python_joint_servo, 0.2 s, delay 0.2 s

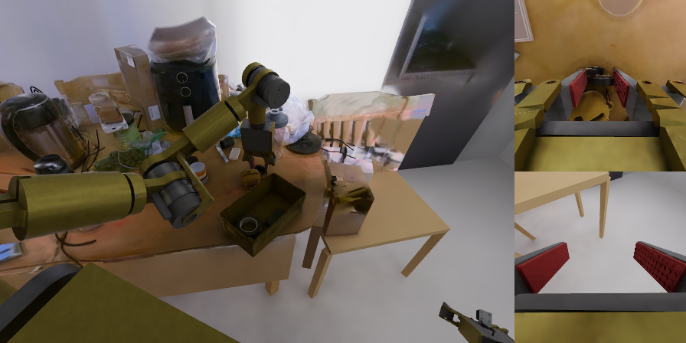R joints -102 91 -104 100 -21 -45 -159, 553 -435 -235, 72 -4 -69, -2 -100 4, 83. L joints -148 -103 119 -59 -11 106 -43, 639 274 24, 19 4 -98, 19 -98 0, 39. Torso joints 54. Base. Head 24 42. Camera 53 23 578, 68 30 -66, 41 -91 0
right.servo_j([-1.779, 1.581, -1.820, 1.744, -0.362, -0.783, -2.769])
right.gripper.move(0.083)
left.servo_j([-2.578, -1.799, 2.069, -1.025, -0.184, 1.858, -0.744])
left.gripper.move(0.039)
torso.move(0.054)
base.move(0.000, 0.000, 0.000)
head.move(0.413, 0.731)

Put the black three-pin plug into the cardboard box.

left.servo_j([-2.593, -1.799, 2.069, -1.024, -0.189, 1.872, -0.744])
left.gripper.move(0.032)
